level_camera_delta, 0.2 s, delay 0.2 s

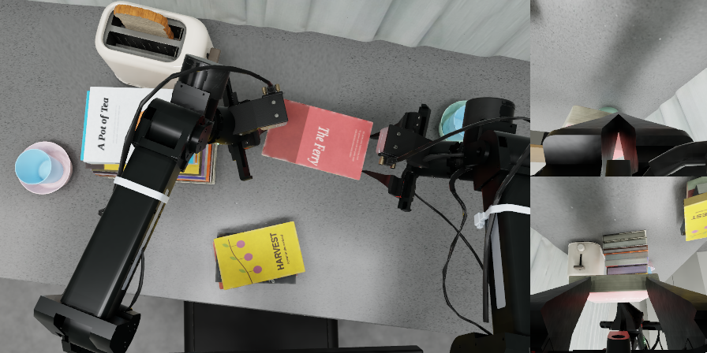R 198 713 110, -70 69 17, -25 -2 -97, 61. L 6 713 154, 58 81 13, -21 0 98, 0. Camera 961, 2 99 10, 100 -2 0

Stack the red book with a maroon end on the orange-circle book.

R359473515504485521499 L420474488499500477500
